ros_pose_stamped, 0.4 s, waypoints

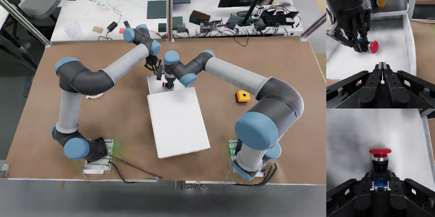R 417 -13 174, 0 0 -100, 99 -16 0, 27. L 503 85 198, -78 -27 -57, -29 96 -7, 1. Camera -43 -1 1033, 32 4 -95, 0 -100 -5
right_pose: {position: {x: 0.4170, y: -0.0132, z: 0.1736}, orientation: {x: -0.762, y: -0.648, z: -0.001, w: 0.002}}
right_gripper: {position: 0.0275}
left_pose: {position: {x: 0.5031, y: 0.0851, z: 0.1985}, orientation: {x: 0.114, y: -0.878, z: 0.097, w: 0.455}}
left_gripper: {position: 0.0013}

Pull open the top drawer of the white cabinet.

right_pose: {position: {x: 0.4150, y: -0.0135, z: 0.2604}, orientation: {x: -0.762, y: -0.648, z: -0.001, w: 0.002}}
right_gripper: {position: 0.0003}
left_gripper: {position: 0.0000}
